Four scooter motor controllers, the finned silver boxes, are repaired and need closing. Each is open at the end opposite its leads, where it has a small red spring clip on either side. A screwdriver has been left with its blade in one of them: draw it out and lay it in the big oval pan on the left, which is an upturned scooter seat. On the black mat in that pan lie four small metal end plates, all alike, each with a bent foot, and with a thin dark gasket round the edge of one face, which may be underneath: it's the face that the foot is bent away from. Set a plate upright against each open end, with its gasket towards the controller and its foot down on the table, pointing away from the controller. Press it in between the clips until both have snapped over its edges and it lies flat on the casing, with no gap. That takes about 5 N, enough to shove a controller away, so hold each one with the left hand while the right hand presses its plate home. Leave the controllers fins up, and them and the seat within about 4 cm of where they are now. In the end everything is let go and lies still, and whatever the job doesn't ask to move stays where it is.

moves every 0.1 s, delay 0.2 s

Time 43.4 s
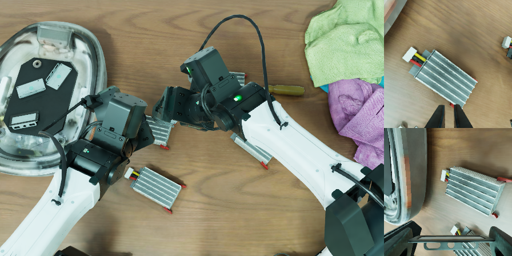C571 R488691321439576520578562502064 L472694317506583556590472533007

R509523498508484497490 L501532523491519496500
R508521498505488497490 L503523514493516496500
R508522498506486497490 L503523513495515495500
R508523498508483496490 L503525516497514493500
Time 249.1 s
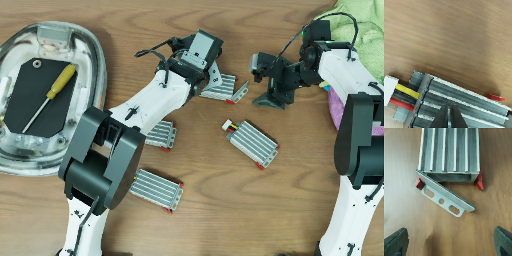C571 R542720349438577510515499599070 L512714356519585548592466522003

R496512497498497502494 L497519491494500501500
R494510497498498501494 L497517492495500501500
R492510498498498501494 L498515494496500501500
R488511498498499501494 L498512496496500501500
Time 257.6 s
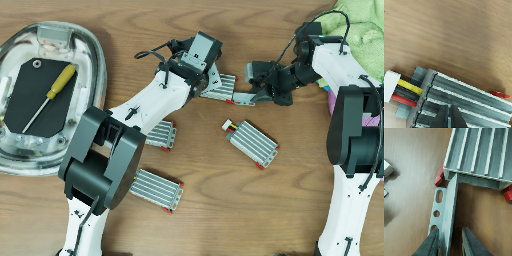C571 R540723346437577496496501600017 L512716355520586547592467523003

R499501499500500500495 L499510498
R499501499500500500495 L499510498
R500502499500500500495 L498510498
R500502499499500500495 L498510498
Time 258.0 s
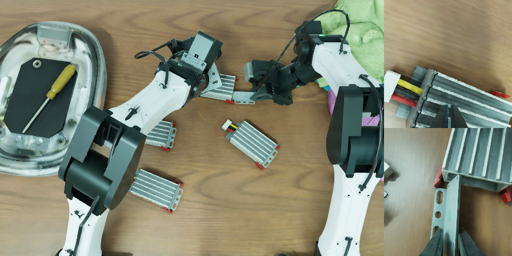C571 R540723346436577496496501600009 L512716355520586547592467523003

R500501499 L499510498
R500501499 L499510498
L499510498
L499510498
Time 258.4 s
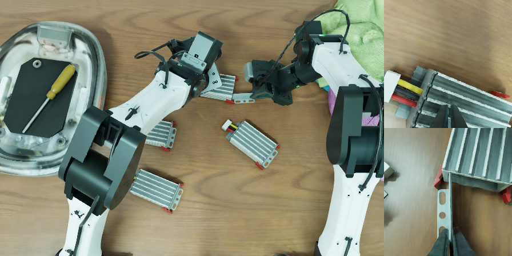C571 R540723346436577496495501600002 L512716355520586547592467523003

R500501499500500500507 L499510498
L498510498
L499510498
R500501498 L499510498
R503501499 L498510498
R506501499 L498510498
R511501500 L499510498
R517501501 L499510497
R515501501 L499510498
R518501502 L499510498
R519501503 L498510498
R520501503 L498510498
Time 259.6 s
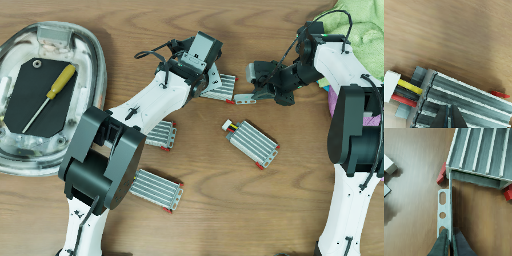C571 R541723345435576495494501600002 L512716355520586547592467523003

R518501504 L499510498
R518501504 L499510498
R519501504 L498510498
R520501504 L499510498
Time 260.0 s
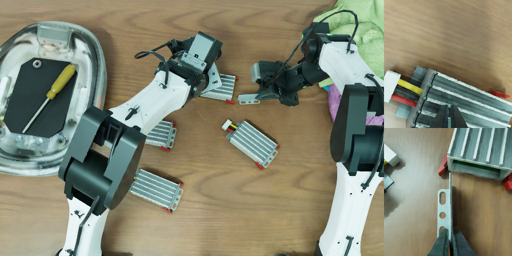C571 R543723345435575495494501600002 L512716355520586547592467523003

R518501504501501497500 L499510498
R515502504501501497500 L498510498
R513501503 L498510498
R512501503 L499510498
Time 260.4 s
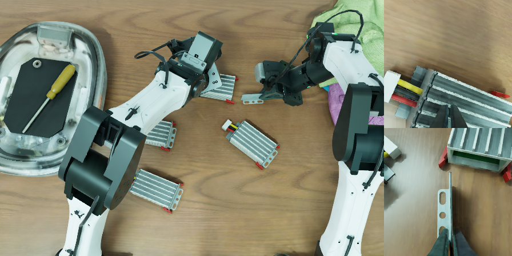C571 R545723345435575495494501600002 L512716355520586547592467523003

R512501503 L499510498
R512501503500502497500 L499510498
R511501503 L498510498
R507501502 L499510498
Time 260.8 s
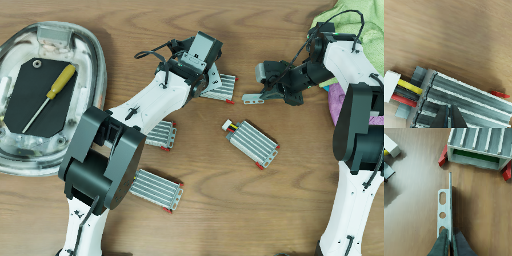C571 R546723346435576495494501600002 L512716355520586547592467523003

R503501501 L498510498
L498510498
L499510498
L499510498
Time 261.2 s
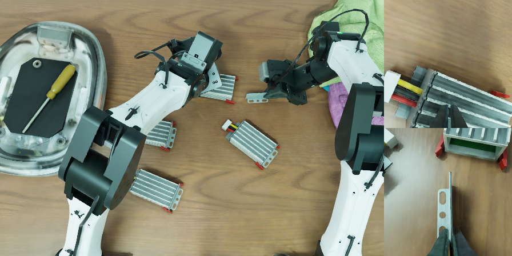C571 R548723346436577496495501600002 L512716355520586547592467523003

L499510498
L499510498
L499510498
L499510498
L498510498
R500501500500500500528 L499510498
R500501500500500500528 L499510498
R498498501501500502515 L498510498
R496494501 L498510498
R496494501 L499510498
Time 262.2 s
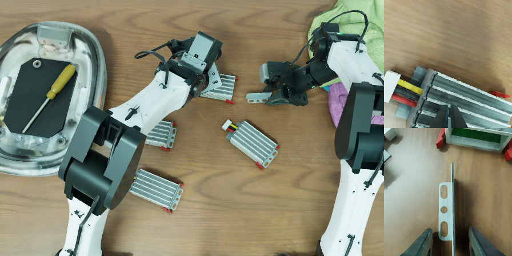C571 R550725346438578495495503600029 L512716355520586547592467523003

R496494500 L499510497
R496494500 L498510498
R496495500 L498510498
R497495500 L498510498
R498496500 L499510498
R499496499 L499510498
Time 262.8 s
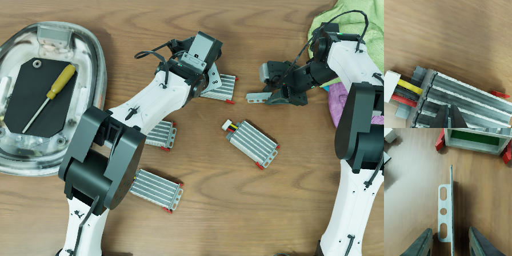C571 R549724346437577495495502600029 L512716355520586547592467523003

R501496500 L499510498
R506490500 L499510498
R511484501 L499510498
R518475502 L499510498
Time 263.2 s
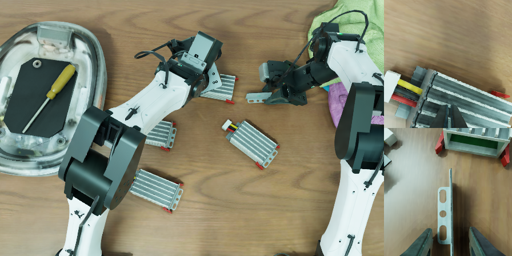C571 R549724346436577495495502600029 L512716355520586547592467523003

R523468508504499499500 L498510498
R522468510505499499500 L498510498
R518472510506499498500 L499510498
R511482507505499497500 L499510497
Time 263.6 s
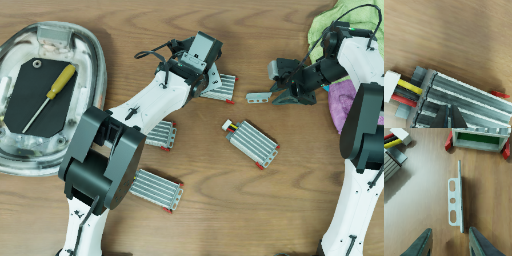C571 R554719344435576493496506600029 L512716355520586547592467523003

R506487505503500496500 L499510498
R503489504501505492540 L498510498
R501490503499510488540 L498510498
R500491500496516484537 L499510498
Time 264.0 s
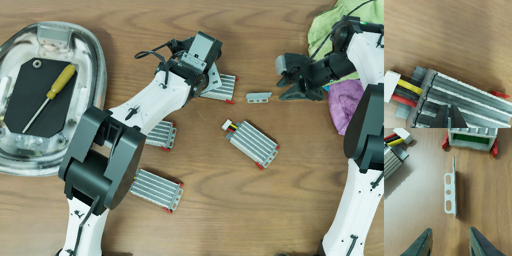C571 R556716346435576494496504600040 L512716355520586547592467523003

R495495494492520483519 L499510498
R493499492491523483509 L499510498
R495501492491525483500 L499510498
R497501492492528484500 L498510498
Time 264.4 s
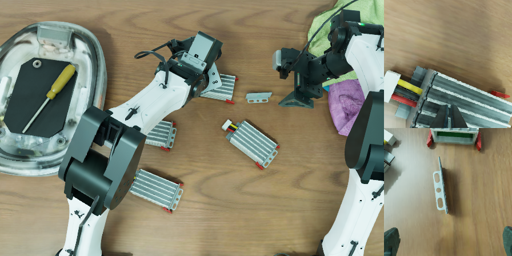C571 R556714347445583503510503599087 L512716355520586547592467523003

R498501493494529485500 L498510498
R498500493496530487500 L499510498
R498500494497530488500 L499510498
R498500494499531490500 L499510498
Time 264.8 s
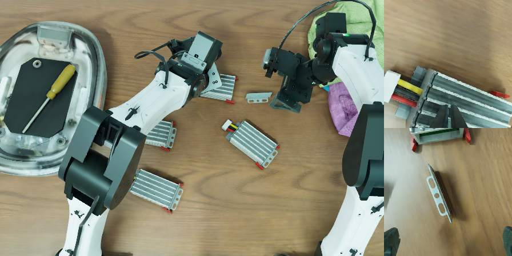C571 R553714346458590512534504594087 L512716355520586547592467523003

R499500494500532491500 L499510498
R499500494501532493500 L499510498
R500499495503532495500 L498510498
R500499495504532497500 L498510498
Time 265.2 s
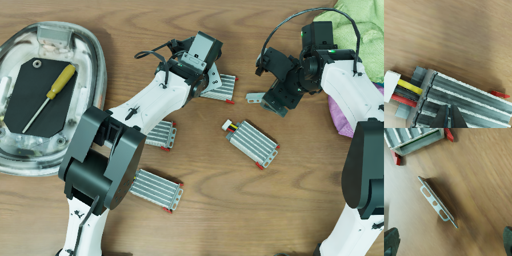C571 R551714345469592524558498581087 L512716355520586547592467523003

R501500494504532498500 L499510498
R500500495505532499500 L499510498
R500500496506532501500 L499510498
R501499496507531502500 L499510498
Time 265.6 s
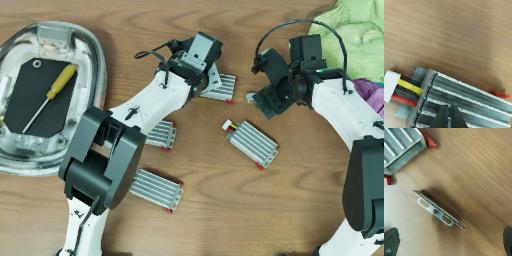C571 R549714344478590537578493562087 L512716355520586547592467523003

R502498496507531503500 L499509498
R502498496508530505500 L498510498
R502498497509530506500 L499510498
R503499496508528507500 L499510498
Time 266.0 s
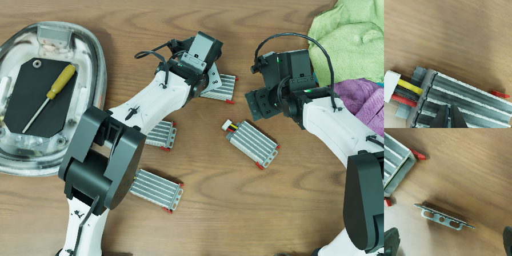C571 R547715344485585550592494539087 L512716355520586547592467523003

R503499496508526507500 L498510498
R504498497506521504500 L498510498
R505497497504516502500 L498510498
R506496499503511500500 L499510498
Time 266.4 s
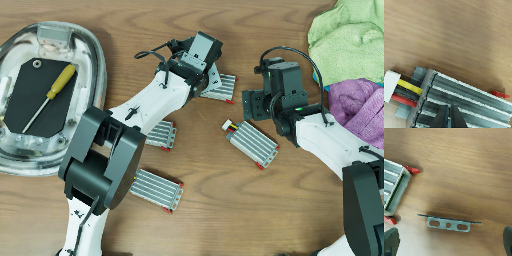C571 R546715343490579560599500517087 L512716355520586547592467523003

R505495500503508499500 L499510498
R504496500502506498500 L499510498
R504496500502504498500 L499510498
R503497500502503498500 L499510498
